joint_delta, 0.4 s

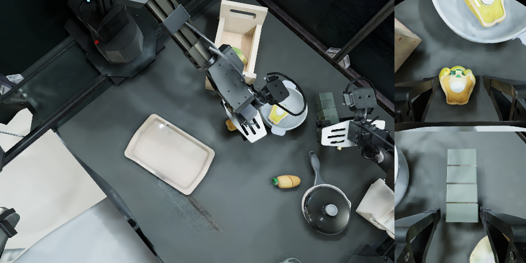R joints -37 13 34 2 9 -1, 264 -110 21, 33 44 -84, 80 -60 0, 51. L joints 8 19 16 14 50 -78, 89 61 22, 20 -7 -98, -25 -97 2, 61. Camera -123 4 710, 15 17 -97, 73 -69 -1

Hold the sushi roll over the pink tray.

R496501502508500491503 L503508501499501502501
